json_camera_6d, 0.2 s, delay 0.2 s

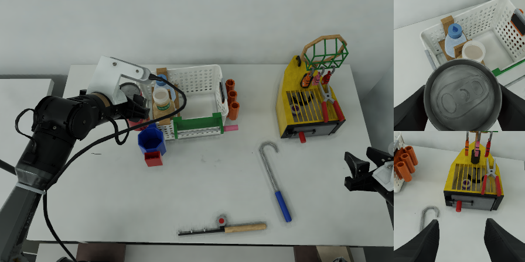R 338 54 619, -14 -46 88, 98 -18 6, 41. L -149 -70 661, 22 -22 95, 94 31 -15, 57. Camera 854, -3 -44 -90
{"right": {"position": [0.338, 0.054, 0.619], "rotation": [-0.127, -0.868, -0.480, 0.982, -0.177, 0.061], "gripper": 0.041}, "left": {"position": [-0.149, -0.070, 0.661], "rotation": [0.258, -0.925, -0.280, 0.940, 0.308, -0.150], "gripper": 0.057}}

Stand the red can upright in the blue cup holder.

{"right": {"position": [0.338, 0.054, 0.619], "rotation": [-0.126, -0.868, -0.480, 0.982, -0.176, 0.061], "gripper": 0.042}, "left": {"position": [-0.130, -0.052, 0.668], "rotation": [0.289, -0.917, -0.275, 0.918, 0.346, -0.191], "gripper": 0.045}}
